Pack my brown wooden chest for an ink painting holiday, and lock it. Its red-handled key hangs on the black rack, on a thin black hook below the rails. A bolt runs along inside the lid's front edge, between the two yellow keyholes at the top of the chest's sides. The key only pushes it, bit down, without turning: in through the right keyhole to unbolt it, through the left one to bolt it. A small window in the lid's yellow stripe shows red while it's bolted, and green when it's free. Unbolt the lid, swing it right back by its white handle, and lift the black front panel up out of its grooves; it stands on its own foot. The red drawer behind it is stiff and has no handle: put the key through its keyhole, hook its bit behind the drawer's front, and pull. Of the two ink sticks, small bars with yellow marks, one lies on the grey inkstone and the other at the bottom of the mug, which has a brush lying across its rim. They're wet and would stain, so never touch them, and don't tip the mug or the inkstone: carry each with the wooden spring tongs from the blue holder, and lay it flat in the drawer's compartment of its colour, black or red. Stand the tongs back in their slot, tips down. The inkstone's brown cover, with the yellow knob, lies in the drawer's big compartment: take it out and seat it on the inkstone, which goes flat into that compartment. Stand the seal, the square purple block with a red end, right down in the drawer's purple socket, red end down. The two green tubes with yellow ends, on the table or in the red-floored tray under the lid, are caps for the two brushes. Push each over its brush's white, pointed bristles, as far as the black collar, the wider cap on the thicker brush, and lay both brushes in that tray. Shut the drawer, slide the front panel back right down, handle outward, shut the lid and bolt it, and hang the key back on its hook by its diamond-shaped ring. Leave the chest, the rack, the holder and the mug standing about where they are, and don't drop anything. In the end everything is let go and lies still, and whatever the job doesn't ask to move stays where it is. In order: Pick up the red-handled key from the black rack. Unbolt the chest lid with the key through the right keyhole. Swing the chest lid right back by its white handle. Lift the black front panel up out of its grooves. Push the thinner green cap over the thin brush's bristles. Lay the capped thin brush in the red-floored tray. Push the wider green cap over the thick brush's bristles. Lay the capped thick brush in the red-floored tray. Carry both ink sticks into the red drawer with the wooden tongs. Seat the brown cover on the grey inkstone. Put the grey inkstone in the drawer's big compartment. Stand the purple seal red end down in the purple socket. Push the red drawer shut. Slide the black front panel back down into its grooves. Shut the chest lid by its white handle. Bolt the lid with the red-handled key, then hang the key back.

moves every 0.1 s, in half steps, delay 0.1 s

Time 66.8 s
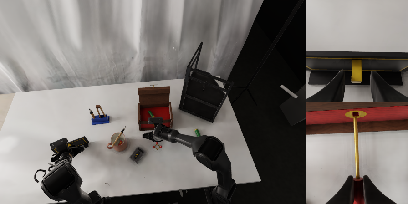C555 R500756364493595529600506503013 L381749350474572565593499537034

R504502498 L533458478504510500500
R504502498 L552456495508520501500
R504500498 L550464505508520501500
L559466512512524501500
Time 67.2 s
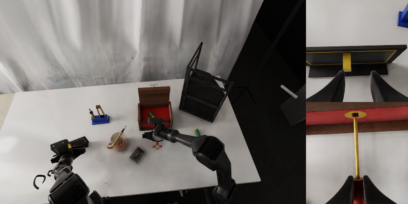C555 R500756364494596529600505503013 L387743348480570569595499530034

L569464512512528499500
L565468512512526499500
L572468509512528499500
L578468505512530499500
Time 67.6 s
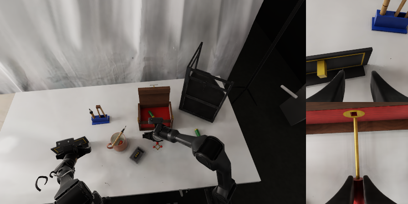C555 R500756364494596528600505503013 L398738350491565575599496515034

L572472503510528499500
L576474501508530499500
L582478499508534499500
L570480499508528499500
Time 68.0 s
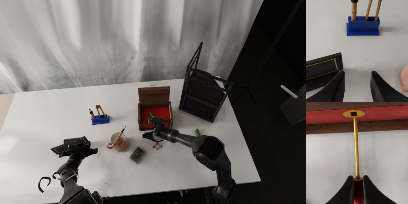C555 R500756364494596528600505503013 L411734350505561579600495498034

L574482499508530497500
L580484499508534497500
L566486500508530499500
L570488503510530499500
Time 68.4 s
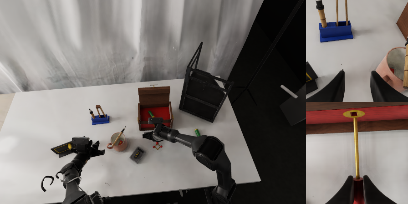C555 R500756364494596528600505503013 L423732351521557579598492480034

L576488505512534499500
L564488504510526499500
L566490508510528497500
L573494511512530495500
